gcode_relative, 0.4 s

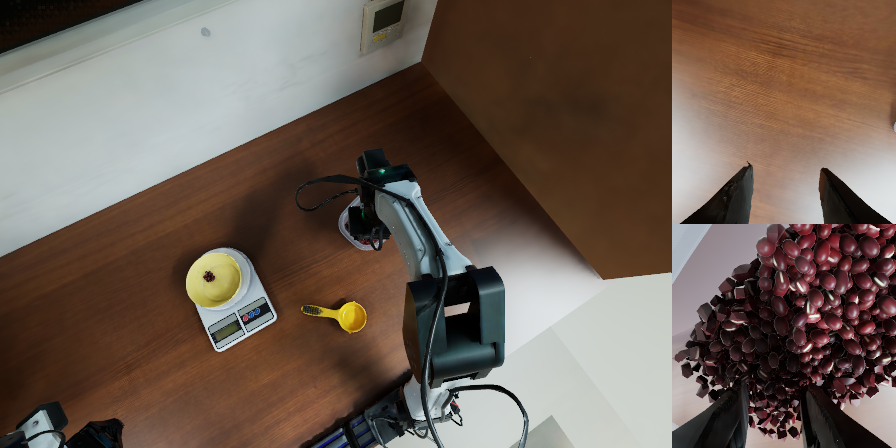R 360 -347 49, -2 11 -99, -45 -89 -9, 28. L 250 228 168, 32 9 -94, 27 -96 0, 41. Camera 226 -196 726, 27 -14 -95, -49 -87 0

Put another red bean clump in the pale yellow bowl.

T1 G91 G1 X6.5 Y-3.3 Z-1.6 A-0.9 B-1.9 C0.0 S28.2
T2 G91 G1 X0.0 Y0.0 Z0.0 A0.0 B0.0 C0.0 S40.7
